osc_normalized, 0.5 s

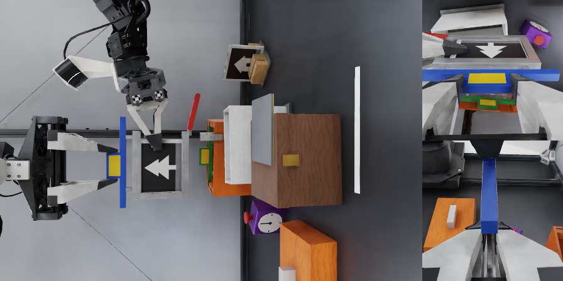R 169 15 229, 5 98 -21, 100 -4 7, 4. L 165 52 304, 1 1 -100, 1 100 1, 40. Camera -297 11 227, 98 1 -17, -17 0 -98

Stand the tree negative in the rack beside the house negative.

[0.000, -0.298, -0.003, 0.002, 0.016, 0.016, 1.00, -0.010, -0.012, 0.000, -0.011, 0.003, -0.002, 1.00]
